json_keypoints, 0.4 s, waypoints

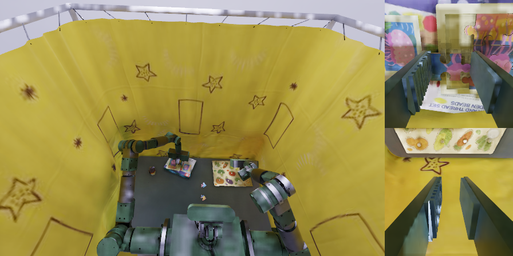R 485 -260 229, 64 0 -77, 0 100 -1, 18. L 551 163 69, 0 0 -100, 18 98 0, 38. Camera -117 74 1147, 70 0 -71, 2 -100 3
{"right": {"points": [408.6, -259.3, 321.3, 485.5, -278.8, 229.3, 485.3, -240.7, 228.9]}, "left": {"points": [550.3, 163.7, 189.3, 555.8, 192.1, 69.2, 545.4, 134.9, 69.3]}}

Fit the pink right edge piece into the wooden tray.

{"right": {"points": [408.6, -259.2, 321.3, 485.6, -278.3, 229.3, 485.5, -241.0, 229.1]}, "left": {"points": [550.2, 170.6, 182.5, 555.8, 196.9, 62.6, 546.4, 144.5, 62.4]}}
